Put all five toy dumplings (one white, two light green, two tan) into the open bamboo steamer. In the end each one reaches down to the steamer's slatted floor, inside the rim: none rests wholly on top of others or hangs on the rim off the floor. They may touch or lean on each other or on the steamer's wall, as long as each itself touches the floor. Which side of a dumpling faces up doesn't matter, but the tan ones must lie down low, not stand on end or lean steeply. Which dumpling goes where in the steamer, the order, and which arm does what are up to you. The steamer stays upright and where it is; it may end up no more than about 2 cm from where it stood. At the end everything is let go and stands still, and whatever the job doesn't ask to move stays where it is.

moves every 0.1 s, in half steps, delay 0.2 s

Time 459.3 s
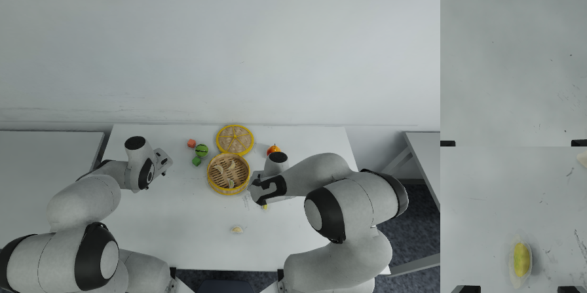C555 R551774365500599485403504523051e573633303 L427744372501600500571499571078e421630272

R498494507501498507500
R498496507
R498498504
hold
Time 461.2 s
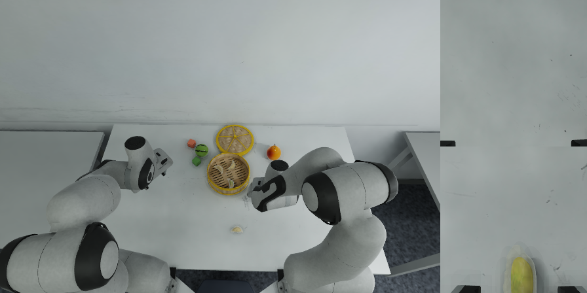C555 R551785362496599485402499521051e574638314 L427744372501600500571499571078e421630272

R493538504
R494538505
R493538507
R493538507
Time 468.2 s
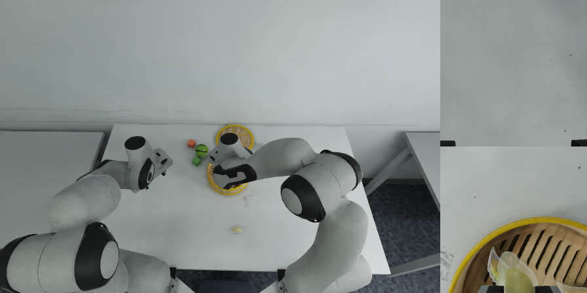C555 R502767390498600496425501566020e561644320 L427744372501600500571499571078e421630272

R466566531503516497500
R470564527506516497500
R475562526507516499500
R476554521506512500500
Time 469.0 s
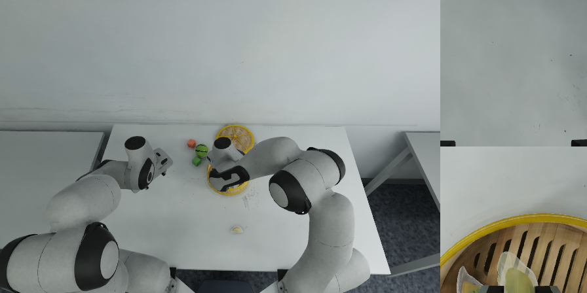C555 R498777392500600497438502578020e556650327 L427744372501600500571499571078e421630272

R482546519
R482546519
R482542519
R482536519
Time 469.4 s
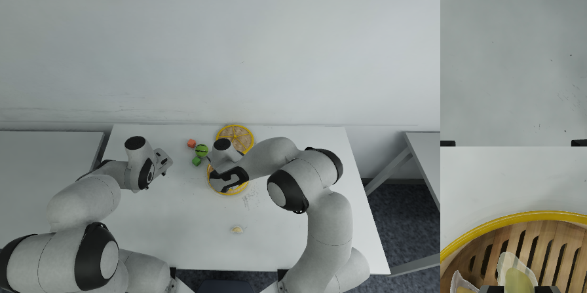C555 R498780393500600498440502580019e555651328 L427744372501600500571499571078e421630272

R482532519504498499519
R482528519504498499519
R481528517504498499512
R484528515
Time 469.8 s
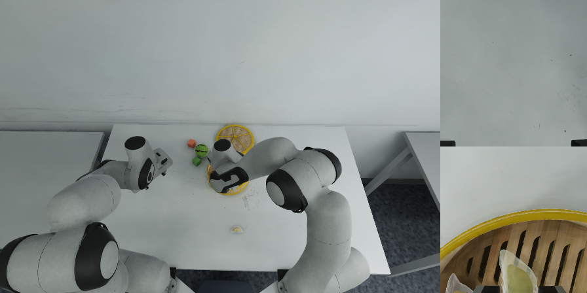C555 R498781393500600498440502580032e554652329 L427744372501600500571499571078e421630272

R488522511
R495514507
R500502503
R503494500
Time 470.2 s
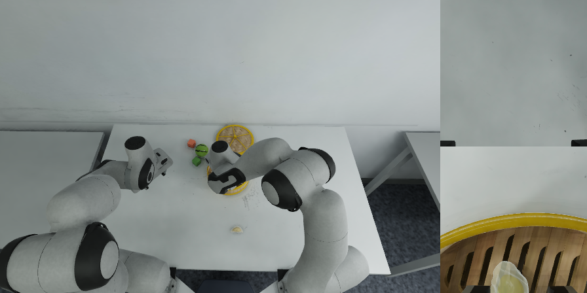C555 R496785395501600499439501579038e552655331 L427744372501600500571499571078e421630272

R504490499
R503490497
R504492496
R504492496
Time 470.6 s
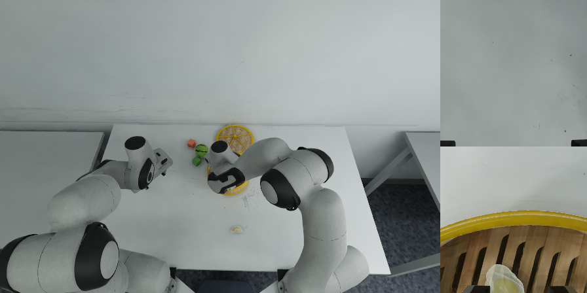C555 R496786396501600499439501579038e551656331 L427744372501600500571499571078e421630272

R504492496
R504492496
R504494496
R505496493
R505498493
R506500492
R505500493
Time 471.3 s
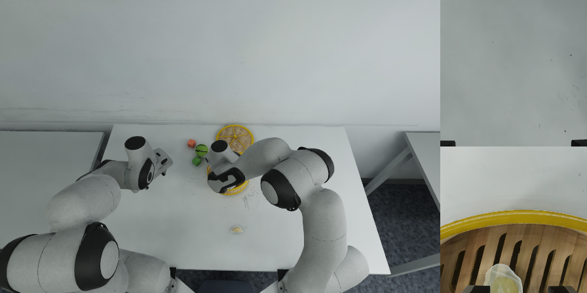C555 R496785396500600500439500579038e552655331 L427744372501600500571499571078e421630272

R503500494
hold
hold
hold
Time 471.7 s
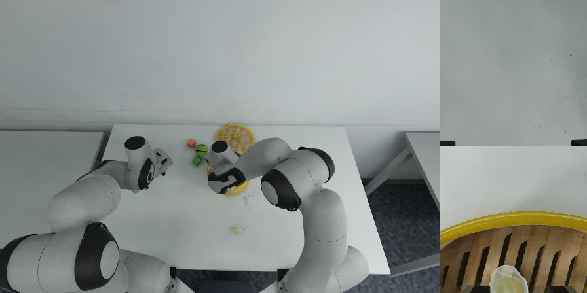C555 R496785395501600500439501579038e552655331 L427744372501600500571499571078e421630272

R501466499
R500432497
R512410462500508500514
R521398427500514497514
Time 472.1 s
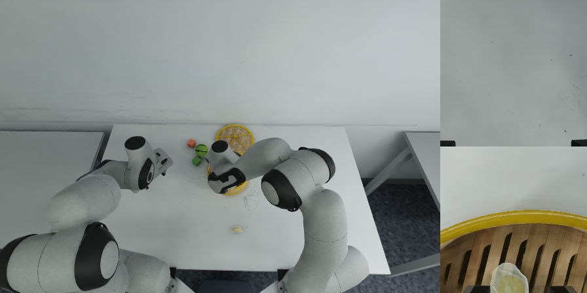C555 R496783395501600500439501579038e552654329 L427744372501600500571499571078e421630272

R528426399499516499509
R531458385499516499500
R531484385497516500500
R521498416497512503500
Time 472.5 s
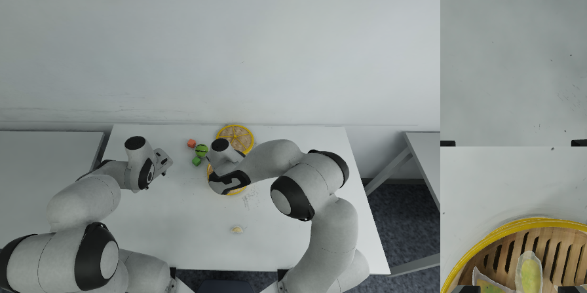C555 R499771388503600502443500582051e556645321 L427744372501600500571499571078e421630272

R515504421498512504500
R511504420501514504500
R511504411501516504500
R506500427501512504500
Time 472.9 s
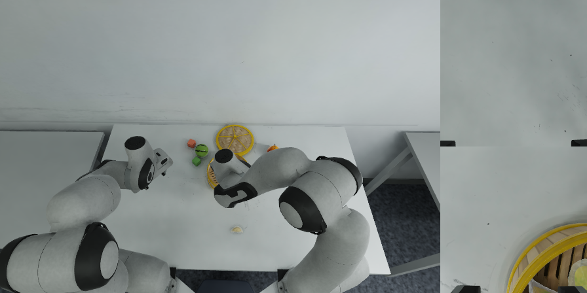C555 R504770374506600501448502586051e559639312 L427744372501600500571499571078e421630272

R509496424501512504500
R511494423503514503500
R511494417503514503500
R514496409501516501500
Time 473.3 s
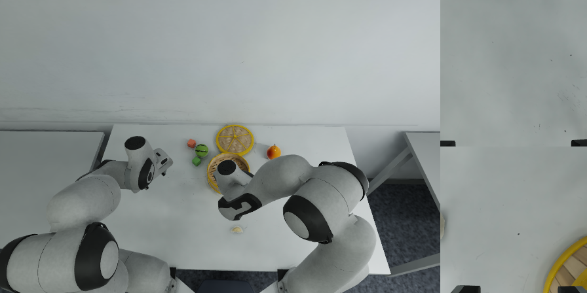C555 R507772363506600501454502589051e560637306 L427744372501600500571499571078e421630272

R514496409503516503500
R511494425503514503500
R507492434503516503500
R504492445503516503500
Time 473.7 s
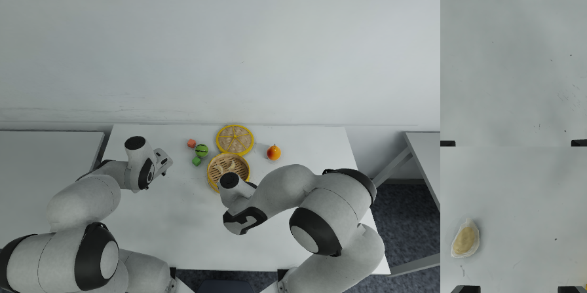C555 R511773350508600501460503592051e561634299 L427744372501600500571499571078e421630272

R501492450503516503500
R495492464501512504500
R494494470501510504500
R491494476501512504500
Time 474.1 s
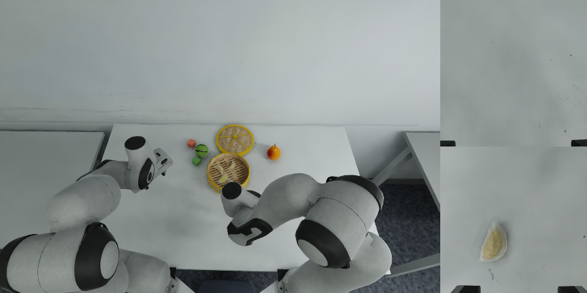C555 R514773341510599501467502594051e562632294 L427744372501600500571499571078e421630272

R491494476501512504500
R488494475503510506500
R487494480503508506500
R487494480501510504500
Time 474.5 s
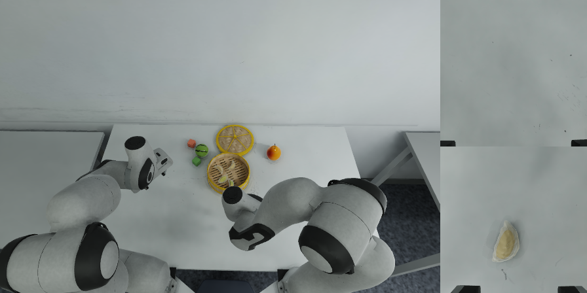C555 R515773338511599501471502596051e563632292 L427744372501600500571499571078e421630272

R490494480501514504500
R488494481501514504500
R487492485501512504500
R485492489501508504500
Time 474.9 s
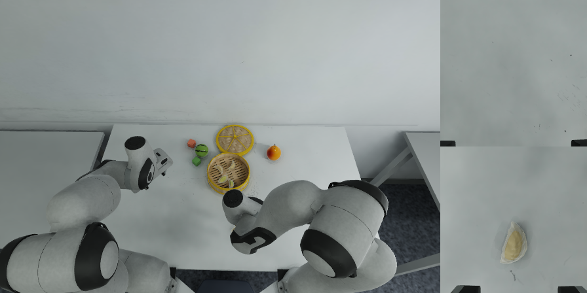C555 R516773335512599502475501597051e563631290 L427744372501600500571499571078e421630272

R485492495501504504500
R485492495
R483494496
R483494496
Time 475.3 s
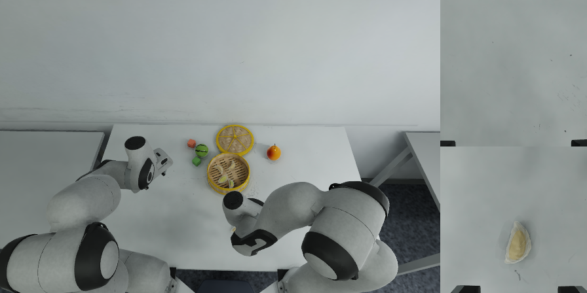C555 R516773334512599502478501598051e564631289 L427744372501600500571499571078e421630272

R485494498
R489494499
R493496501
hold
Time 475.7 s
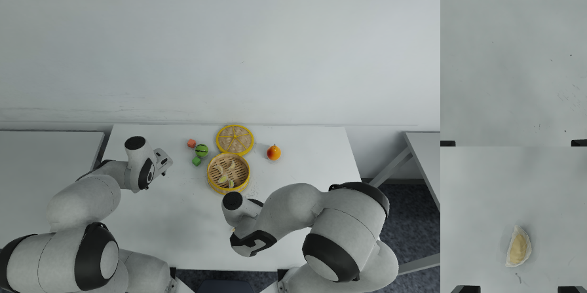C555 R515772334511599502479500598051e564631289 L427744372501600500571499571078e421630272

hold
hold
hold
hold
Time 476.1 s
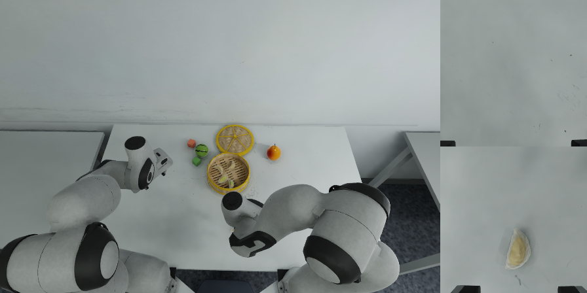C555 R514772333510599502480500598051e564631288 L427744372501600500571499571078e421630272

hold
hold
hold
hold
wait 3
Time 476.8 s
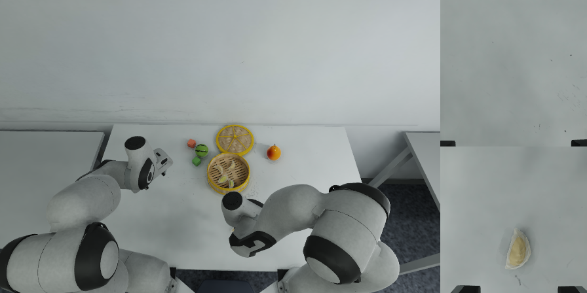C555 R514772333510599502479500598051e564631288 L427744372501600500571499571078e421630272

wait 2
R499530501499510499500
R496556501499520499500
R494578500499528496500
R494588500497530497500
R490578501496524496500
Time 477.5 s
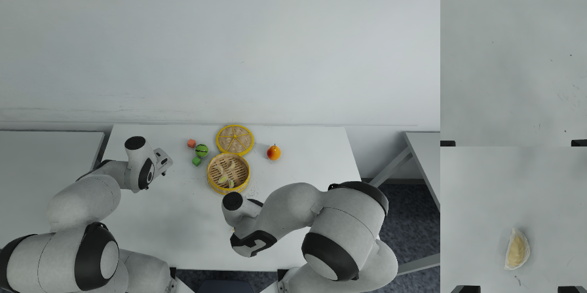C555 R515774334510599503483499599051e563632291 L427744372501600500571499571078e421630272

R487568504496520496500
R486556502497516497500
R486546502500514497500
R486536499501510499500
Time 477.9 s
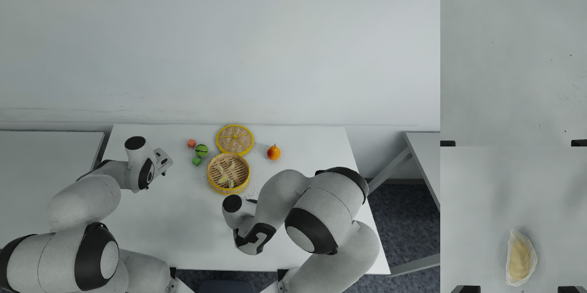C555 R516784334512599499496501600051e557636303 L427744372501600500571499571078e421630272

R489532499501506499500
R489530499
R490532498
R490530498
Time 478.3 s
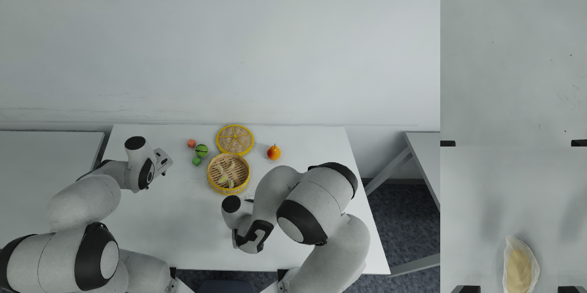C555 R515788334512599498500502600051e555638307 L427744372501600500571499571078e421630272

R490528498
R490528498
R489522499
R489518499
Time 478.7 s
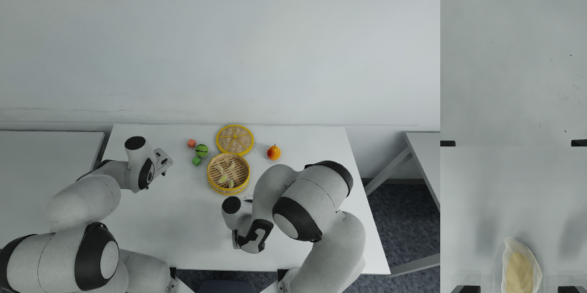C555 R516790334512599498500502600051e553640309 L427744372501600500571499571078e421630272

R489516499
R489514499
R490512498
R490512498
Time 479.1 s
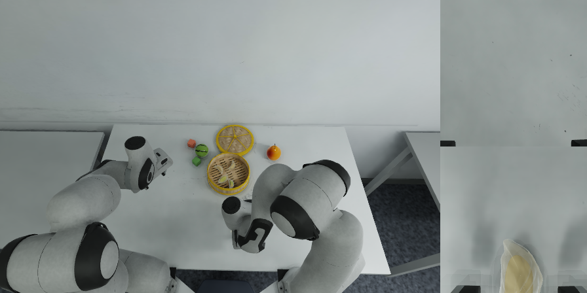C555 R516791334512599498500502600051e552641310 L427744372501600500571499571078e421630272

R493510498
R497506500
hold
hold
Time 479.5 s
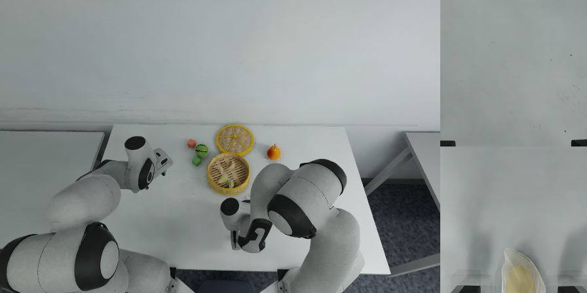C555 R514792334513599499500501600051e551642311 L427744372501600500571499571078e421630272

R500496500
R500496500
R500496500
R501496499
R501496499
R501496499
R501496499
R501496499
R501496499
R501496499
R501496499
R501496499
R501496499
R501496499
R501496499
R501496499501500499487
R501496499501500499487
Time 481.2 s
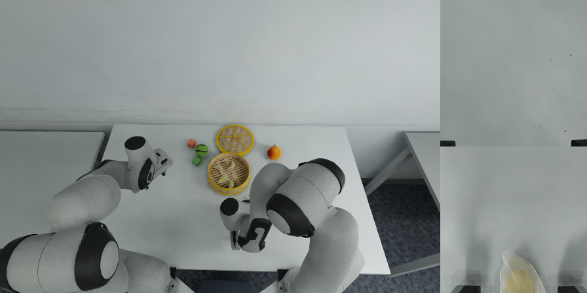C555 R514793334513599499501501600051e550642312 L427744372501600500571499571078e421630272

R501496499500500500484
R503498497500500500493
R504498499499500499481
R503500497499500499490
